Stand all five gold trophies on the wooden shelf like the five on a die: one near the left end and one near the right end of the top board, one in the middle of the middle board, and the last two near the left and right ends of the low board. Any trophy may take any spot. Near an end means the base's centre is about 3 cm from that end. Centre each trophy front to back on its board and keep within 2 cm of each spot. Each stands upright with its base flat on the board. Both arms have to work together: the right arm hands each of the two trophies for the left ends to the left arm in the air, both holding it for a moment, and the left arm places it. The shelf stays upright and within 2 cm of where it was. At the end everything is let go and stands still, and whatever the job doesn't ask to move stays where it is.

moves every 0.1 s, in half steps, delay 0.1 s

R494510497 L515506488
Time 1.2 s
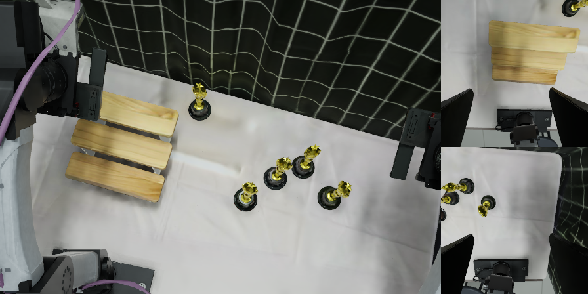C576 R575693292511588547598498480087 L438693318508588546598501482087

R489520493 L527514478502502500500
R482532486508498499500 L550518463510510499500
R473532481516496496500 L563516454518516498500
R462538469526492495494 L575518444527528492500
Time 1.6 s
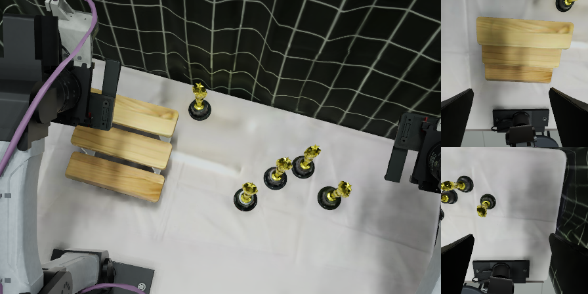C576 R574699291511588546598498481087 L444697314510588546597500477087

R455544467532488496494 L579522443533536490500
R449554462536484497491 L583528441534544485500
R443562463540478499494 L583530441534550483500
R439568462542476501491 L585532441532554480495
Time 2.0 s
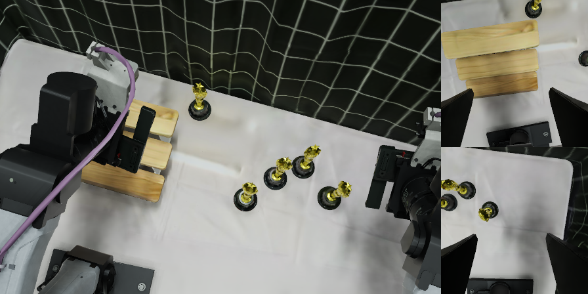C576 R569708285512577562599497485078 L458701306526576559591501458087

R434572460544474500494 L585532441532556480495
R437570466541474503493 L585532439529558476495
R442566471535476504500 L582532435529558474500
R457554494525482503500 L577530427526558470500
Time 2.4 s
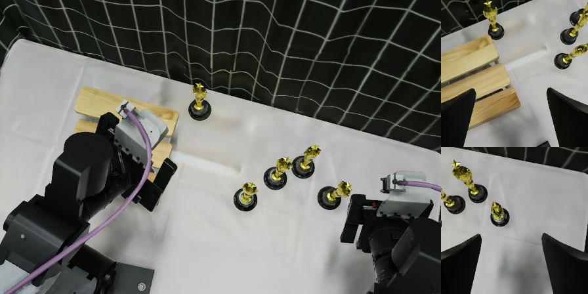C576 R561719279508561579600497492070 L470706298550560562578501437082

R469550508516486502500 L575532422524560469500
R481528512508490503500 L568530415522558467500
R489512506504496503500 L563530409520556467500
R491494505504496503500 L559526414516550468495
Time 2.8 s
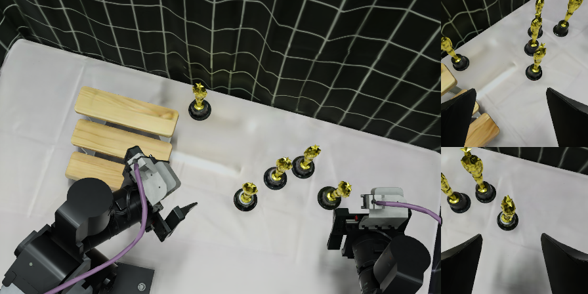C576 R557729278502553585600498500068 L483713286579536550553501415081

R492492503504498503500 L555522424512544470495
R492494503 L548516449505530479500
R492492503 L543510470500518488500
R492494503 L526502486499508494500
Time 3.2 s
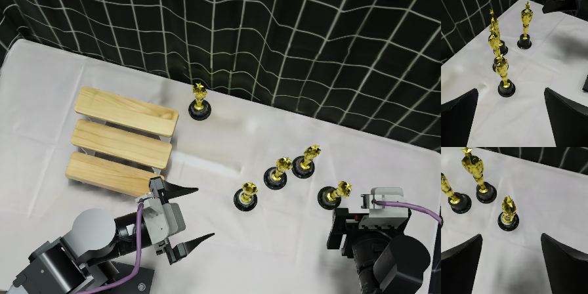C576 R556729279501553585600498500068 L493716276593519533533502406076

R494496503 L512506498
L504506503
L504502503
L504500501
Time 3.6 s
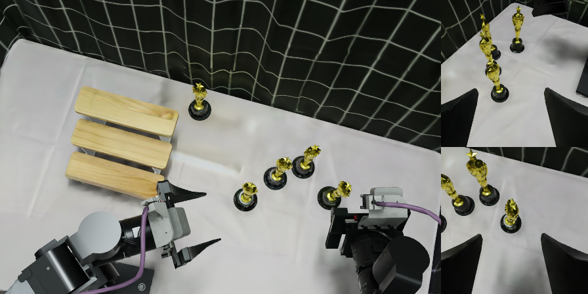C576 R556728279500551586600499500068 L495716274594518530531501405076

hold
hold
hold
hold
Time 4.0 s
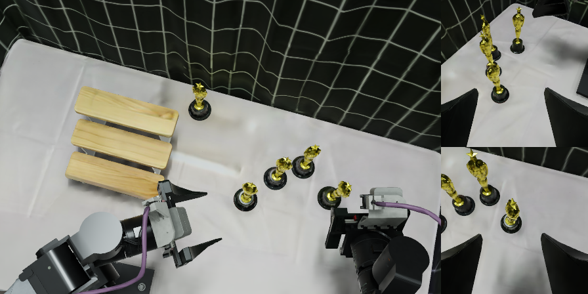C576 R556728279500551586600499501068 L495716274594518530531501405076

hold
hold
R501510508
R500522518
R502540528
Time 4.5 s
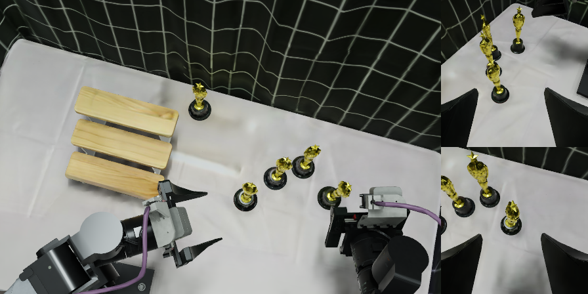C576 R555728280499550587600499502068 L495716274593518531531501405076

R504554534494504501500
R506562533492506501500
R508564533490506499500
R510556529492508499500
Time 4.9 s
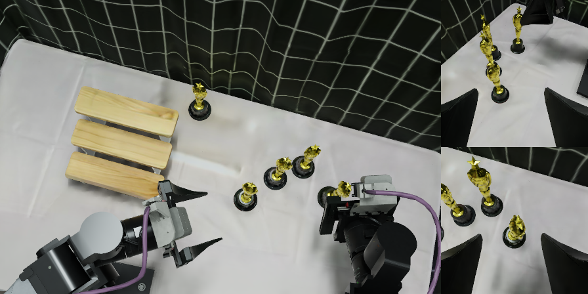C576 R554735287496548588600499505068 L495716274593518531531501405076

R511550523492508499500
R512540515492508499500
R511530511494508499500
R511520505496506499500
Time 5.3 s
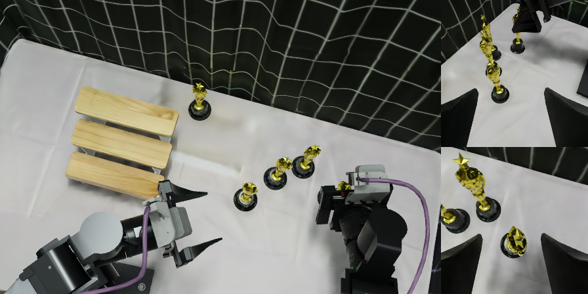C576 R554741291497549587600500504068 L495716274593518531531501405076

R510512501496506499500
R510508499496506499500
R510506501496506499500
R510506501498506498500
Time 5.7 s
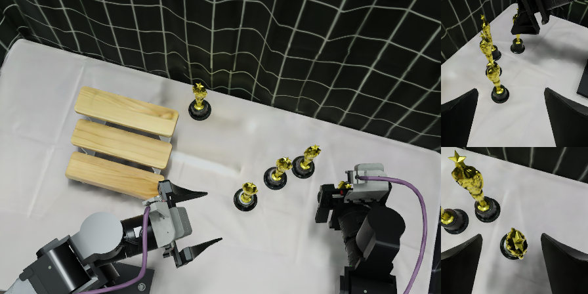C576 R554743292497550587600500504068 L495716274593518531531501405076

R510504501498506498500
R508502499
R506502499
hold
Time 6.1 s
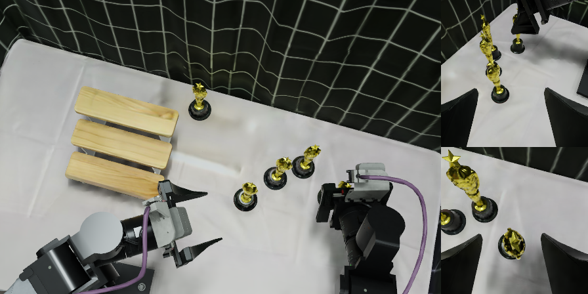C576 R555743292499551586600499502068 L495716274593518531531501405076

hold
hold
hold
R500500500500500500460
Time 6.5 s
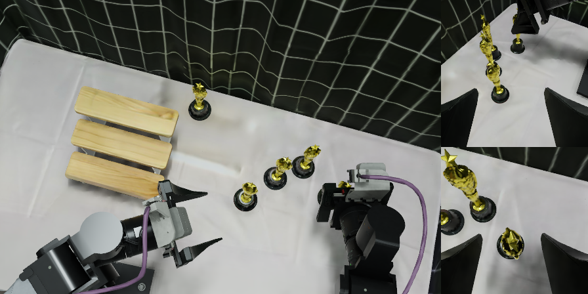C576 R555744292500551586600499501068 L495716274593518531531501405076

R500500500500500500460
R500500500500500500460
R500500500500498500471
R500500500500498500472
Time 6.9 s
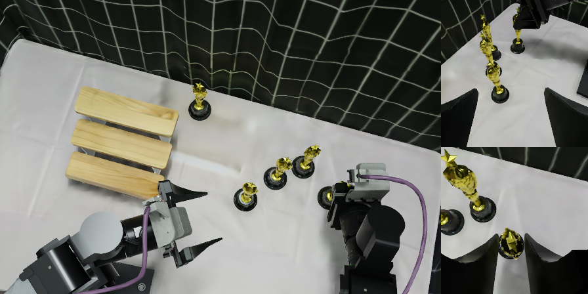C576 R555744292500551586600499501029 L495716274593518531531501405076

R498500500500498500472
hold
R494482497
R487464494500496500490
R470434488500490500490
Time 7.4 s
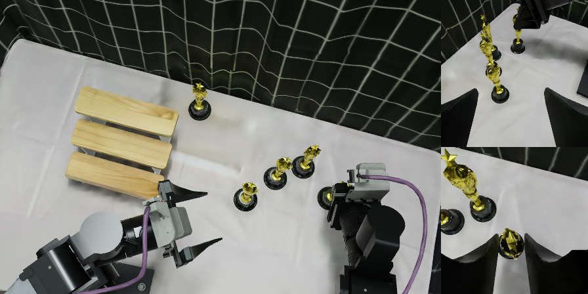C576 R555744291499552585600499501029 L495716274593518531531501405076

R458406487506482499490
R441374481514470498490
R428360473514462500490
R411354465514450500490
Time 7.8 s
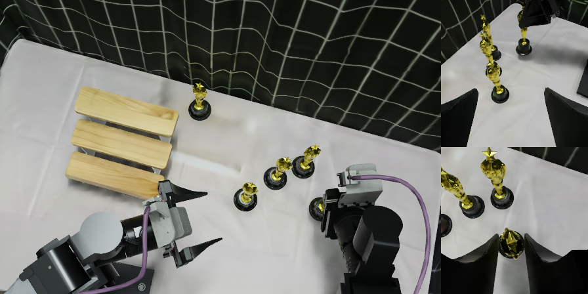C576 R548734286490557582599500512029 L495716274593518531531501405076

R400354461514440502490
R389362456514434502490
R385370456512430502490
R385396471508430503490
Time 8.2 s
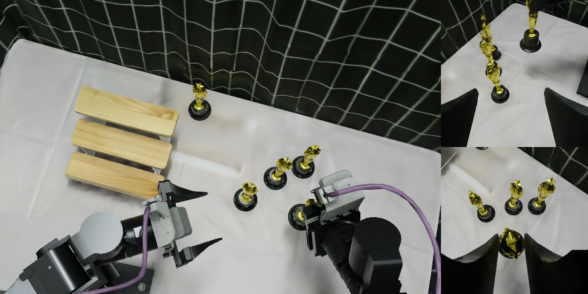C576 R534716279469554578593500537029 L495716274593518531531501405076

R391418486506432503490
R397448501504438501490
R402464509504442503490
R415466513506458503490
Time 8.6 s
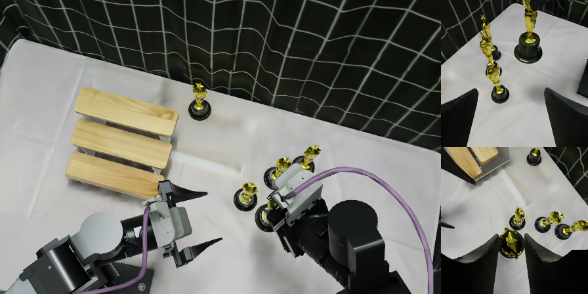C576 R515704278442554561573501569029 L495716274593518531531501405076

R427460512509470505490
R454458504511482507490
R478464501511490507490
R490464497511494507490
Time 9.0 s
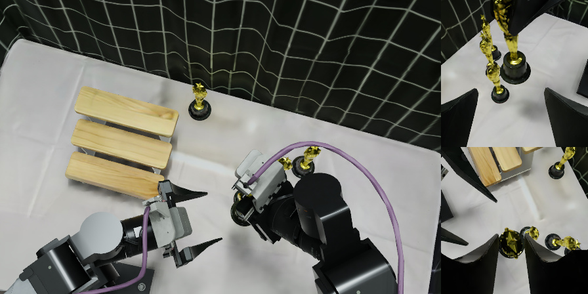C576 R505704280434556551562502578029 L495716274593518531531501405076

R490464497511494507490
R490464497509494507490
R492464497509494507490
R492472497509494505490
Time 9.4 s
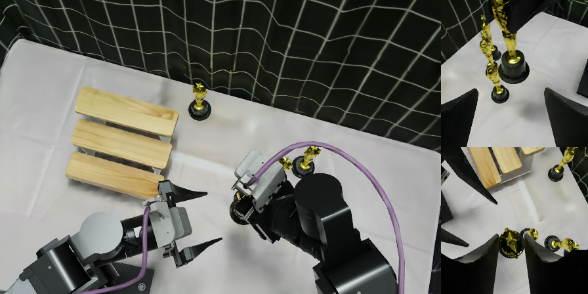C576 R505702280434554551562501579029 L495716274593518531531501405076

R496484497504496503490
R498492496
R500496498
hold
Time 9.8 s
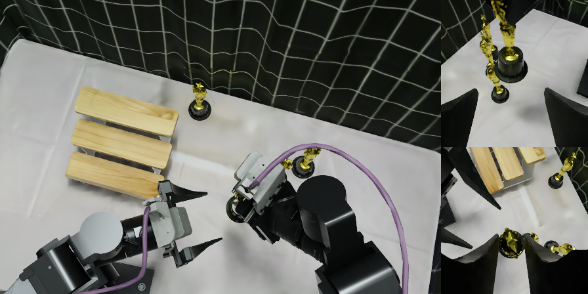C576 R504700280431552551560500580029 L495716274593518531531501405076

hold
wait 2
L511502505
L523502509
L538508513
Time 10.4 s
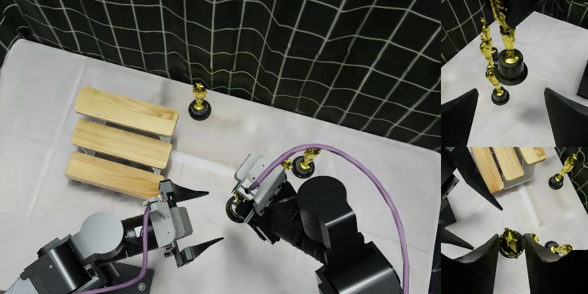C576 R504700280431551551560500580029 L497716275594517530530501405076

L544512516
L543512519
L539512519496496502500
L528506516
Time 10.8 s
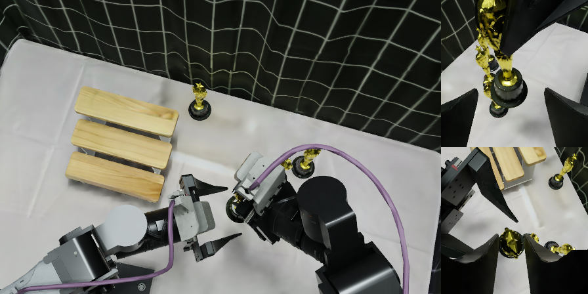C576 R504700280431551551560500580029 L505717277594518529529501404076

L522502513
L511494507
L504490503
L502486502
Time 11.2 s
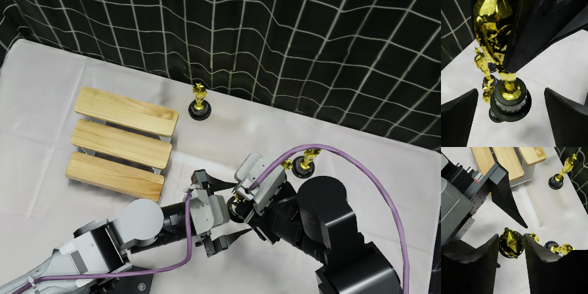C576 R504700280431551551560500580029 L508719279594520529530501404076

L500486502
L500486502
L500486502
L500486502
L500486502
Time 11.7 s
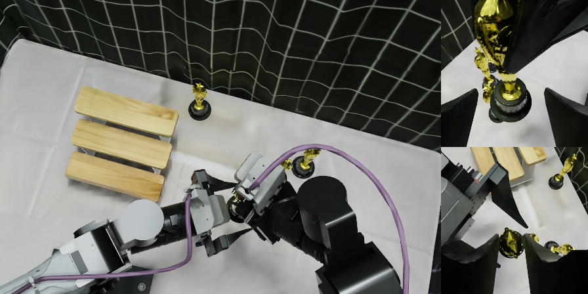C576 R504700280431551551560500580029 L508719279593520530530500405076

L500486502
L500486502
L500486502
L500488502
L500492500
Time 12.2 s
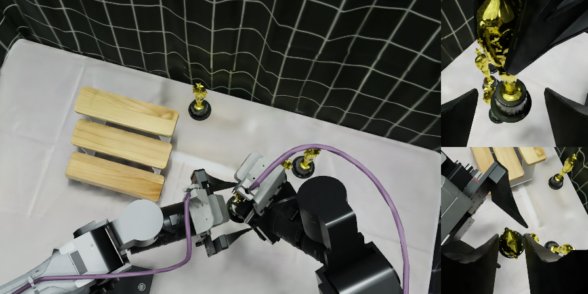C576 R504700280431551551560500580029 L508718279594519530530500405076

L500496500
hold
hold
hold
